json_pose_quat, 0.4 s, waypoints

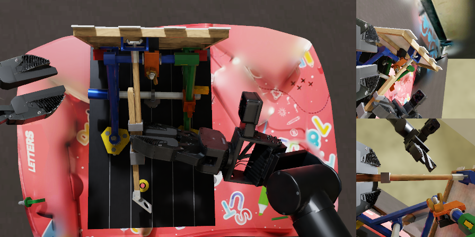R 367 24 158, 19 97 12, 56 -1 -83, 12. L 444 154 260, 38 -82 -43, -91 -41 -1, 21. Camera 301 7 858, 14 -8 -99, -1 -100 8
{"right": {"position": [0.367, 0.024, 0.158], "rotation": [0.690, -0.652, -0.131, -0.286], "gripper": 0.012}, "left": {"position": [0.444, 0.154, 0.260], "rotation": [0.286, 0.710, -0.459, 0.451], "gripper": 0.021}}

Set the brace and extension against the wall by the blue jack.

{"right": {"position": [0.366, 0.024, 0.157], "rotation": [0.637, -0.696, -0.123, -0.309], "gripper": 0.000}, "left": {"position": [0.398, 0.153, 0.217], "rotation": [0.279, 0.715, -0.483, 0.422], "gripper": 0.022}}
